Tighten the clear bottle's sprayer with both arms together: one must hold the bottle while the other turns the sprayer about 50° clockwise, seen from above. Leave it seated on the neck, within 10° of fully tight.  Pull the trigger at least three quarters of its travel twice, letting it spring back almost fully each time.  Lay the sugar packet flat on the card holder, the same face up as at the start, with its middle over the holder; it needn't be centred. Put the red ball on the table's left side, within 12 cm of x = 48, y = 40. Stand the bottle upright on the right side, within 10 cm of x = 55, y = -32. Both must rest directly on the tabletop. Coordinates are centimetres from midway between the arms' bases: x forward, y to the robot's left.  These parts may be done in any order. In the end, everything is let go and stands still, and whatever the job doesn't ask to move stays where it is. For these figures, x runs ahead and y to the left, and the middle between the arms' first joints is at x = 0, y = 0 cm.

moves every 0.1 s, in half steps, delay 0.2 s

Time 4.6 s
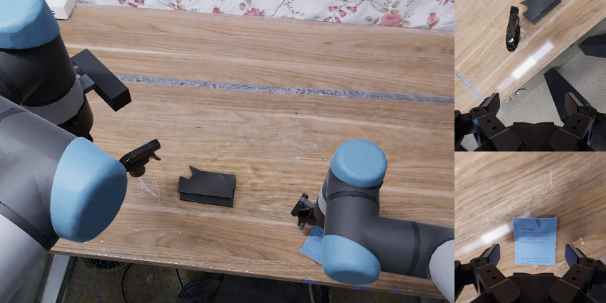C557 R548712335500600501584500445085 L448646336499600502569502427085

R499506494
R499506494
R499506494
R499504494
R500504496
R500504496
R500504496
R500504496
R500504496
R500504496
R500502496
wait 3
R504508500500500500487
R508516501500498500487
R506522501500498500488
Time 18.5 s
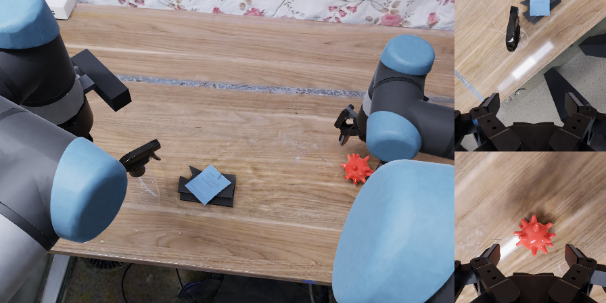C557 R571700375500600500570500428085 L448646336499600502569502427085

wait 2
R500512500
R500522502
R500532502
R498536502
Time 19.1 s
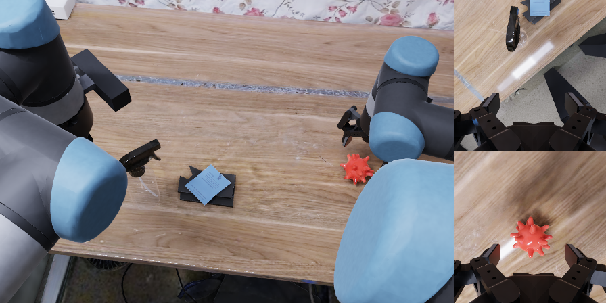C557 R571701376500600501570500428085 L447646336499600502569502427085

R498540500
R498540498
R498542496
R498542496
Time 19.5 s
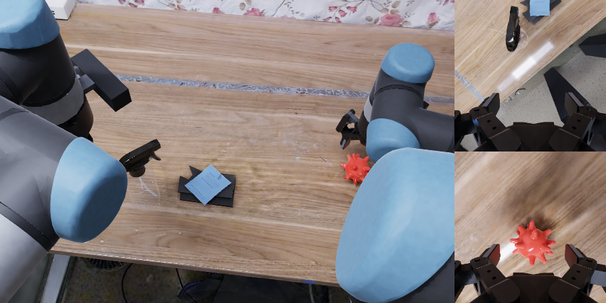C557 R571706376500600501570501428085 L447646336499600502569502427085

R498542496
R498540496
R498532496
R498528496
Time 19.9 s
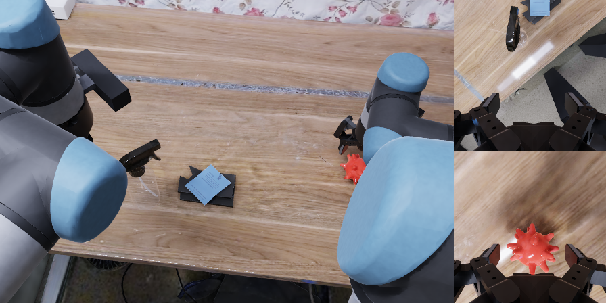C557 R571711376500600501570501428085 L447646336499600502569502427085

R498526496
R498524496498500500460
R498518496498500500460
R498514496498500500460
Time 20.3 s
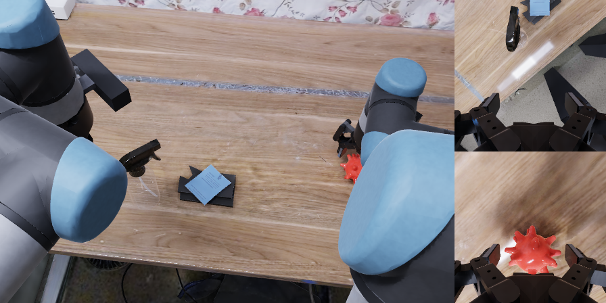C557 R572713376500600501570501428076 L447646336499600502569502427085

R498512496496500500460
R498512496496500500460
R498514496496500500460
R498514496498500500460
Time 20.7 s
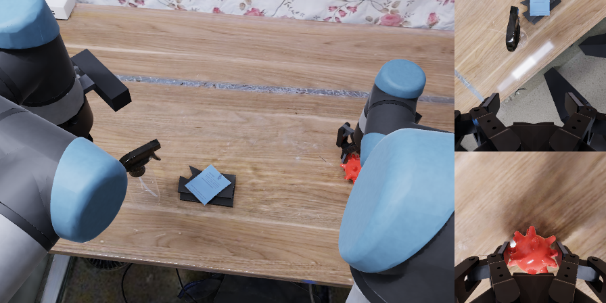C557 R572713376500600501570500428058 L447646336499600502569502427085

R498514496
R498512496
R498512496
R498512496
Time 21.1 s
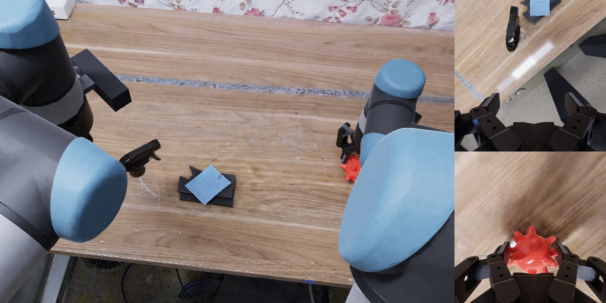C557 R572713376501600501570500428058 L447646336499600502569502427085

R498498496
R498488496
R498476496
R498472498
R500466500
R500466502
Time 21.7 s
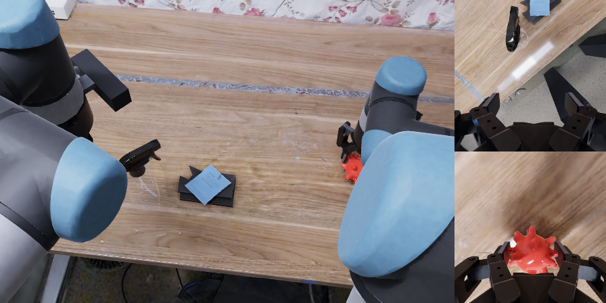C557 R571711375500600500570500428058 L447646336499600502569502427085

R500474504
R500486504
R500494504
R500494502
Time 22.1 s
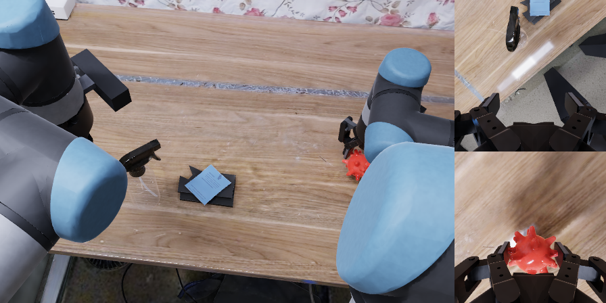C557 R571707375500600499570499428058 L447646336499600502569502427085

R500494502
R500496502
R500496502
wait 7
R493498507
R475496525500494500490
R446494553500486500490
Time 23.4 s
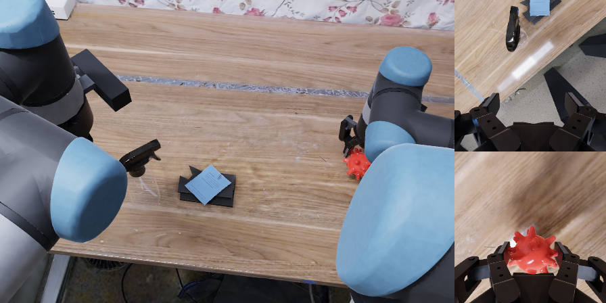C557 R571706376500600500570500428058 L447646336499600502569502427085

R413498579498478502490
R379500598498472502490
R342502608498466500490
R306504609498462500490
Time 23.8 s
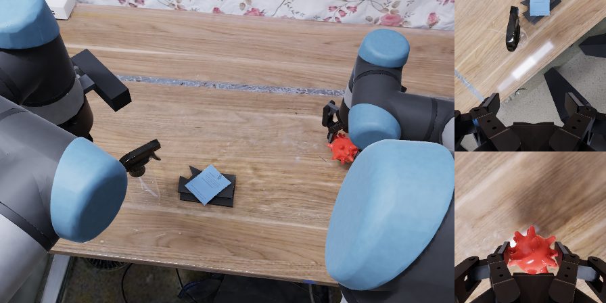C557 R558703389500600501577501436058 L447646336499600502569502427085

R273510601498458500490
R244514584496456500490
R220520563496454499490
R204524535496454499490
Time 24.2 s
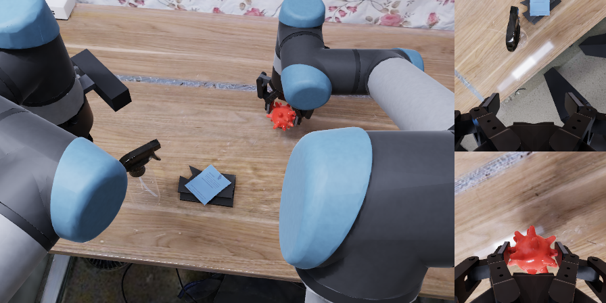C557 R520702408500600501591501458058 L447646336499600502569502427085

R200530503498456500490
R206534472498456500490
R221538448498460500490
R248540430496462499490
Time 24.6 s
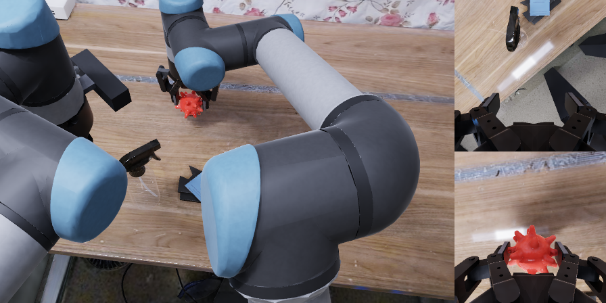C557 R466703411499600501599501485058 L447646336499600502569502427085

R281538420496468499490
R323538421496472499490
R369534432498480498490
R422532455498488498490
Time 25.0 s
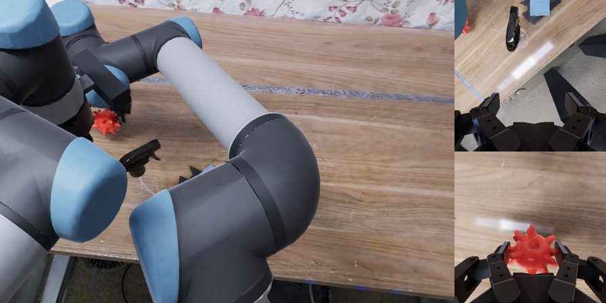C557 R422706397499600501600501508058 L447646336499600502569502427085

R467526478
R493524493
R501522496
R501522496
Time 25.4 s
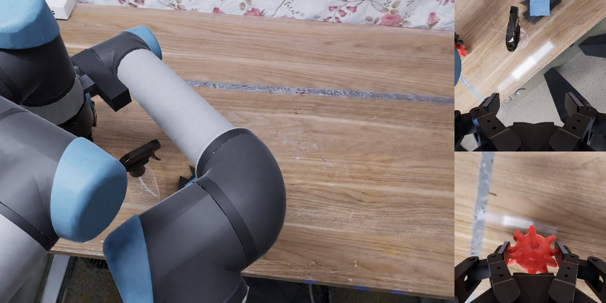C557 R415706393499600501599501511058 L447646336499600502569502427085

R501524496
R502522498
R502522498
R502516498
R500512498
R500512498
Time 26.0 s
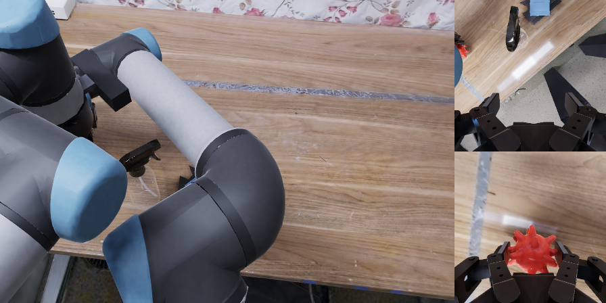C557 R415708393500600501599500511058 L447646336499600502569502427085

R502512498
R502514498
R502514498
R502512498
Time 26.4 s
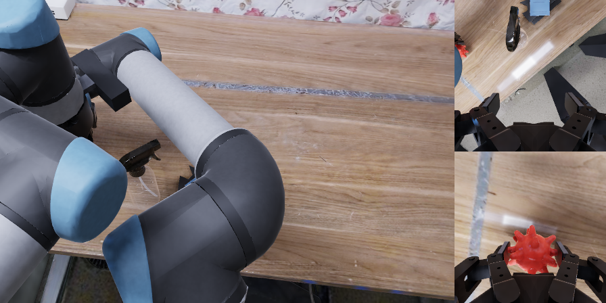C557 R415708393500600500599500511058 L448646336499600502569502427085

R502512498
R502512498
R500510500
R500510500
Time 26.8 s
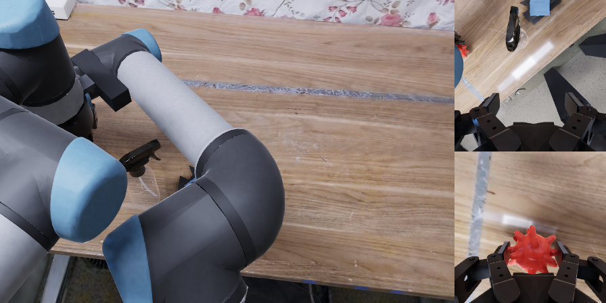C557 R415708393500600500599500511058 L448646336499600502569502427085

R502510498
R502512498
R502518498
R500520500
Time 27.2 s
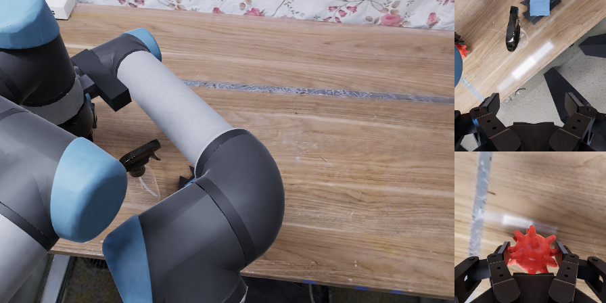C557 R415708393500600500599500511058 L448646336499600502569502427085

R502528498
R502532498
R502532498
R502532498
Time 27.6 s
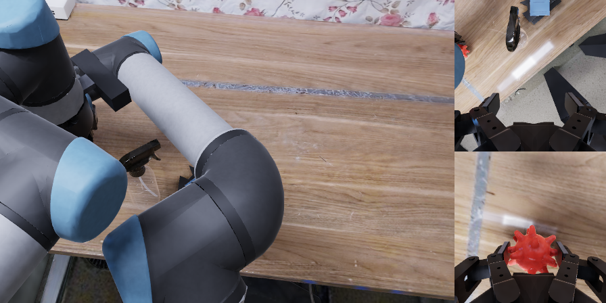C557 R415710393499600501599500511058 L448646336499600502569502427085

R502528498
R502524498
R502520498498500498528
R502516498498500498528
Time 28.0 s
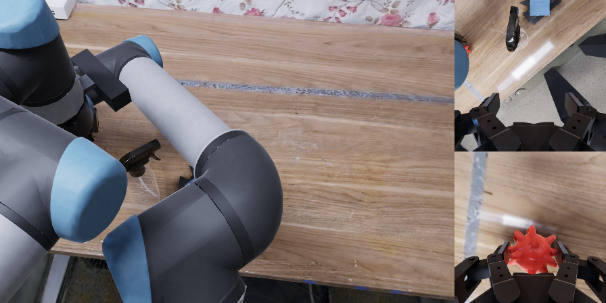C557 R414712393500600501599500511058 L448646336499600502569502427085

R502514498498500498528
R502512498498500500521
R502504498498500500509
R502492498
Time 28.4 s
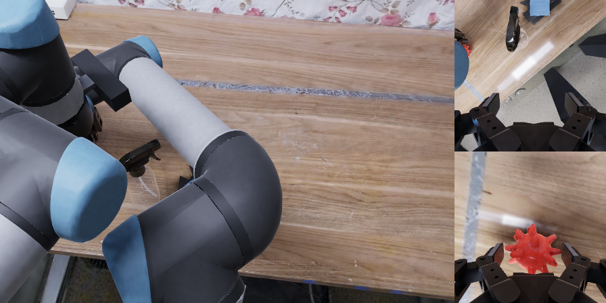C557 R414712393500600500599500511085 L448646336499600502569502427085

R502480500
R502472502
R500468502
R500462502
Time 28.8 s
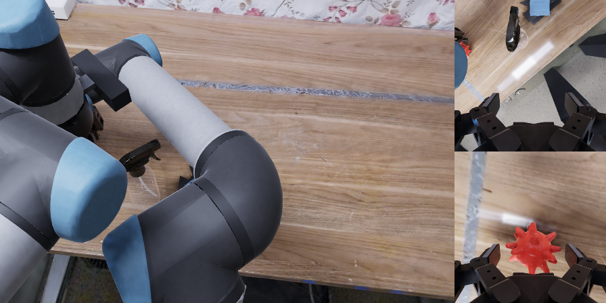C557 R415711393500600499599500511085 L448646336499600502569502427085

R500462502
R500460502
R500460502
R500458502
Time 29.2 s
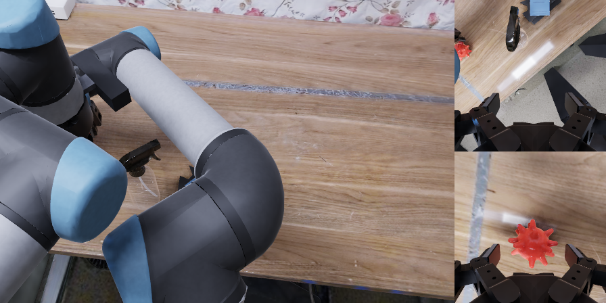C557 R415706392500600499599500511085 L448646336499600502569502427085

R500468502
R500480504
R500488502
R500490502
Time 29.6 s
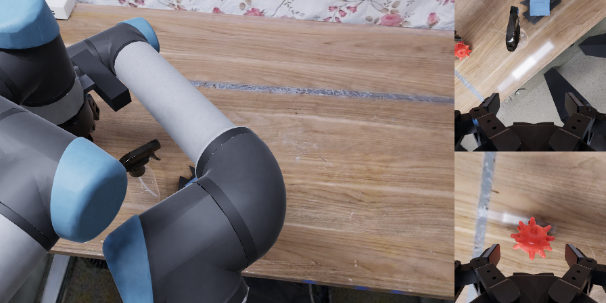C557 R415702392500600499599500511085 L448646336499600502569502427085

R500490502
R500492502
R500492502
R502494502
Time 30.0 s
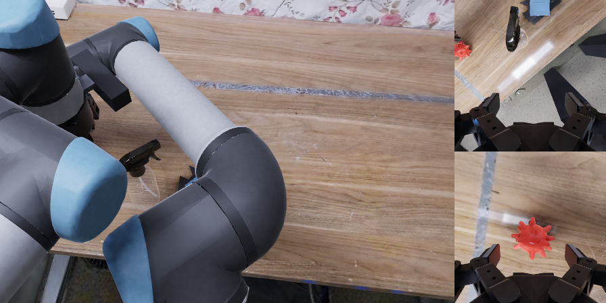C557 R415702393500600499599500511085 L448646336499600502569502427085

R502494502
R502494502
R500494502
R500494502
R500494502
R502496502
R502496502
R502496500
R500494502
R500494502
R500494502
hold
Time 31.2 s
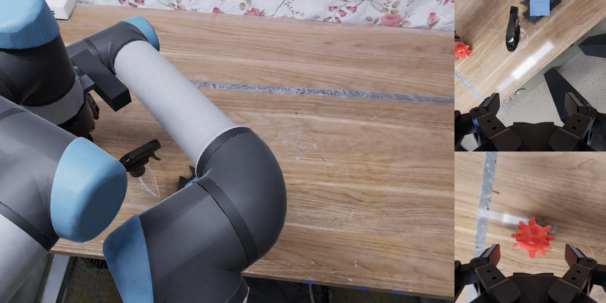C557 R414701393500600500599500511085 L448646336499600502569502427085

hold
L482500502500494500500
L434500502500478500500
L373500498500456500500
L327500485500440500500
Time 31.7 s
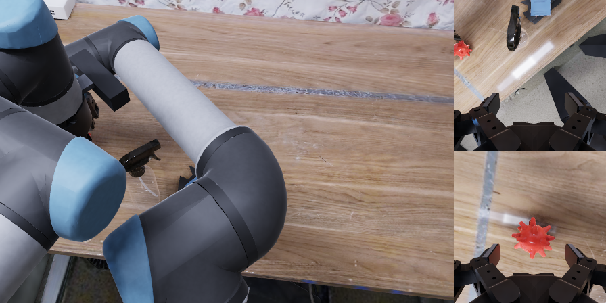C557 R414701393500600499599500511085 L441646336499600502574502433085

L316500466500436500500
L337500456500442500500
L388500461500460500500
L447500478500480500500
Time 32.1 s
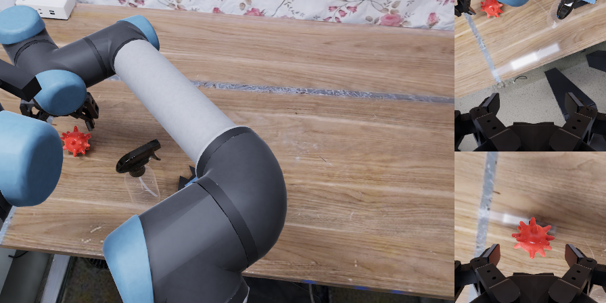C557 R414701393500600499599500511085 L413646332498600501592502461085

L487500494
hold
hold
hold
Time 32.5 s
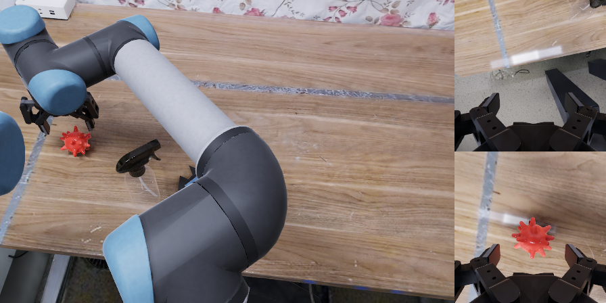C557 R415701393500600499599500511085 L407646330498600501595502469085

R506492497500504500500
R517470492500514500500
R534440484500530500500
R551410474500544500500
R566392464500554500500
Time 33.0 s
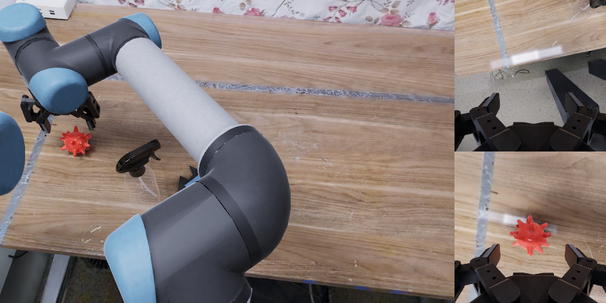C557 R418694391500600500600500500085 L407646330498600501595502469085

R577382452500562500500
R584382443500566500500
R587388437500566498500
R583402435500560498500
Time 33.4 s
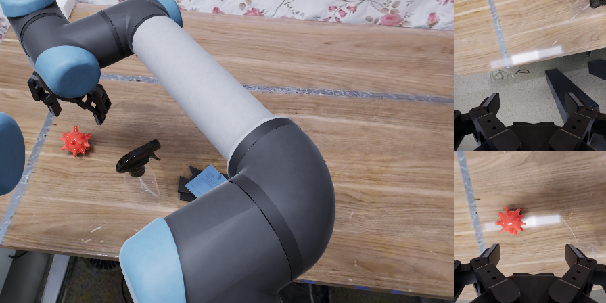C557 R432674382500600500593500463085 L407646329498600501595502469085

R573420441500552500500
R556442451500542500500
R536464467500528500500
R516484484500512500500
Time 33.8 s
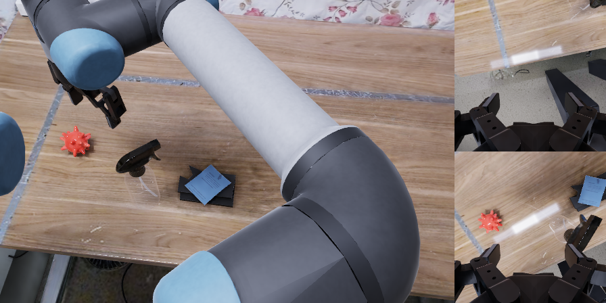C557 R444661373500600500578500438085 L407646329498600501595502469085

R505498495
hold
hold
hold
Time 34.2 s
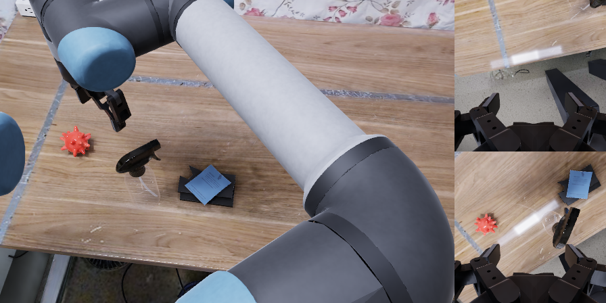C557 R445659371499600500575501434085 L407646329498600501595502469085

R513514488500510498500
R543540460500532498500
R572564433500552500500
R570560433500550500500
R538532463500528500500
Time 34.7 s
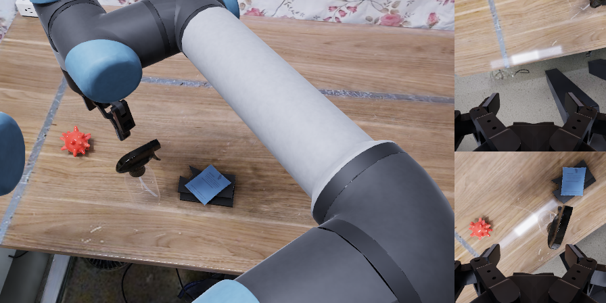C557 R454666363500600500560500420085 L407646329498600501595502469085

R509508489500508500500
hold
hold
hold
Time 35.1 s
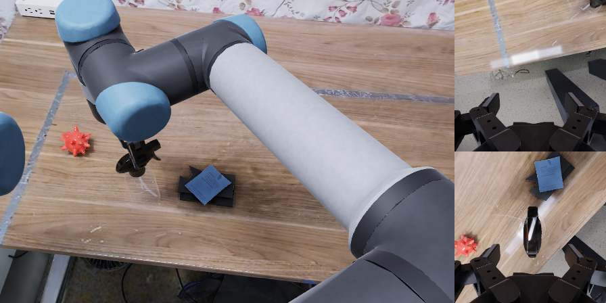C557 R457669360500600500554500416085 L407646329498600501595502469085

hold
L502504502500502498500
L509512509497506494500
L518524518497514490500
L529536527496520484500
L537546536497528478500
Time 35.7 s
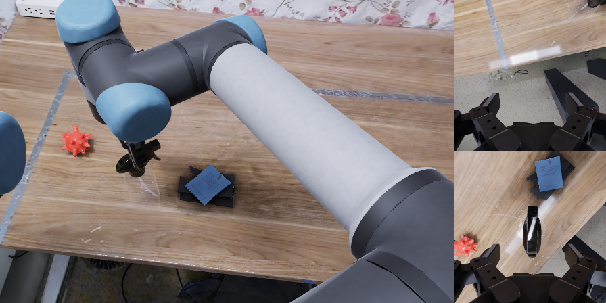C557 R457669360500600500554500416085 L408648331501600500594499466085

L545556541497534472500
L550566546498538468500
L556572547500542464500
L559576551503542459500
